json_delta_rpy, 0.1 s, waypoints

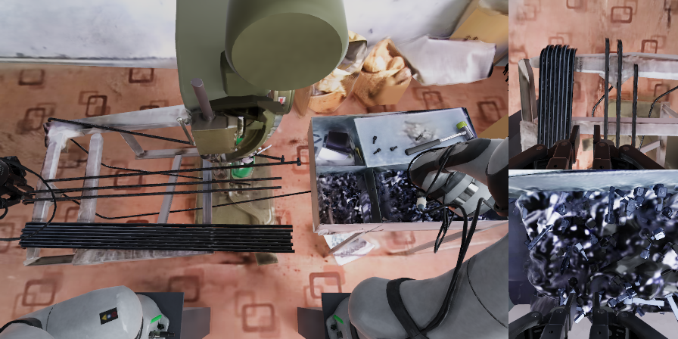R 353 -573 133, 0 0 -100, 0 -100 0, 22. L 313 570 344, 0 -1 -100, 100 6 0, 19. Camera 55 -19 1130, 38 0 -92, 0 -100 0

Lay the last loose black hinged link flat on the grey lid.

{"right": {"position": {"x": -0.3, "y": 0.2, "z": -36.9}, "rotation": {"roll": 0.0, "pitch": 0.1, "yaw": -0.2}, "grip": 0.45}, "left": {"position": {"x": 0.0, "y": 0.2, "z": -0.5}, "rotation": {"roll": 0.5, "pitch": -0.5, "yaw": -0.1}}}
